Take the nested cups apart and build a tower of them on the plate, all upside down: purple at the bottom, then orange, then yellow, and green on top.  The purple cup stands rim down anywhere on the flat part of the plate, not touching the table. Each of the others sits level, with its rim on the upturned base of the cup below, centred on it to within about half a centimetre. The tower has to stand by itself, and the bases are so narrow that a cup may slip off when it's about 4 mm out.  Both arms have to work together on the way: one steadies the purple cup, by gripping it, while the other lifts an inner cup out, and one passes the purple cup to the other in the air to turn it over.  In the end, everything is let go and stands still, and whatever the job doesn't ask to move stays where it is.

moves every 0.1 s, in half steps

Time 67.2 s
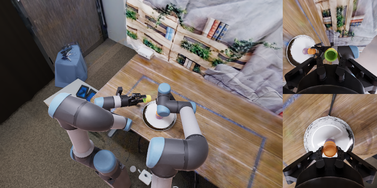C556 R536797409500600501541501409046 L506750407592526529528404497049

R500514500
R500514500
R500514500
R500512500
R500510500
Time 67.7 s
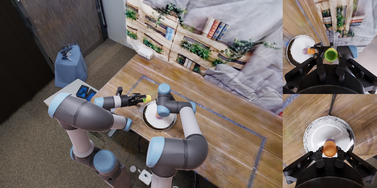C556 R536798409500600501541501409046 L506750407592526529528404497049

R500508500
R499508498
R499506498
R499504498500502500525
R500502500500502500525
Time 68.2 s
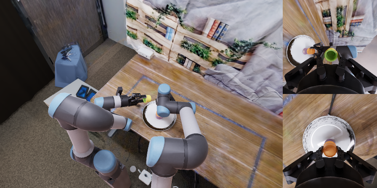C556 R536799409500600500541500409046 L506750407592526529528404497049

R500502500500502500525
R500500500500500500525
R500500500500500500520
R500498500500500500505
hold
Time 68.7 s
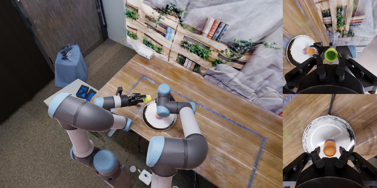C556 R536800409500600500540500408071 L506750407592526529528404497049

hold
R500488500500500500509
R500476500500500500509
R500464500500500500509
R499454503500500500509
R497450502494500516500
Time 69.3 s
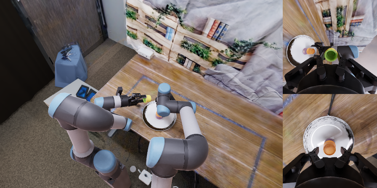C556 R536797408500600500540500408080 L506750407592526529528404497049

R494446502491500533500
R491446501487500545500
R489444502484500555500
R487444502485500556500
R485444503484500557500
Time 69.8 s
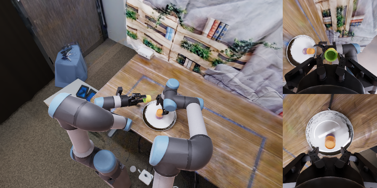C556 R534790408478597492540502409080 L506750407592526529528404497049

R482446503484500555500
R481448504483500553500
R478450503485502552500
R478452503484502550500
R478454503485502549500
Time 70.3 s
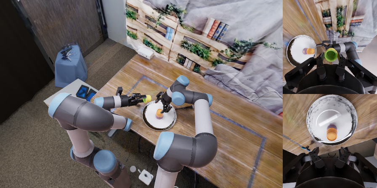C556 R531783408452586484539505408080 L506750407592526529528404497049

R478454503485500549500
R475454503486500546500
R475454503486500546500
R475454503487500545500
R475456503487502545500
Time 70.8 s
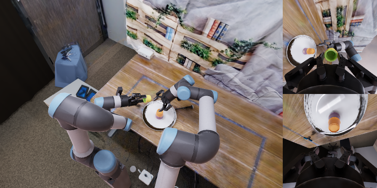C556 R526776408432570478538508408080 L506750407592526529528404497049

R475456503487502545500
R475456503487502545500
R475456503486500543500
R475456503485500545500
R475456503485500545500
